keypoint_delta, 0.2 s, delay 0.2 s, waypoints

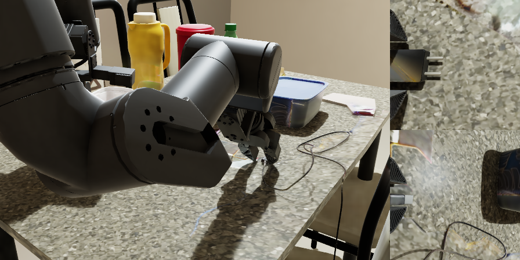R 148 370 750, 32 73 60, 89 -1 -46, 30. L -240 372 748, 0 100 0, -6 0 -100, 62. Camera 389, 0 38 92, 100 0 0

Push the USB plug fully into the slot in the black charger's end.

R500507500504500499496501502 L501499500500500504500500495
